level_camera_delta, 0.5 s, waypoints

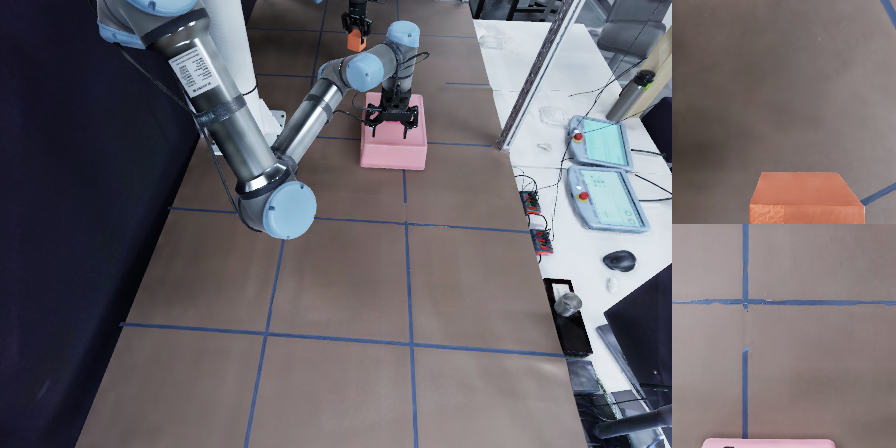R 158 764 859, 0 100 0, -100 0 8, 87. L 88 870 1590, 0 100 0, 85 0 -53, 58. Camera 1017, 0 82 58, 100 0 0

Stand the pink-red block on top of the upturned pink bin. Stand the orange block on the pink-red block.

R499500499500500500501 L591508327500478500459
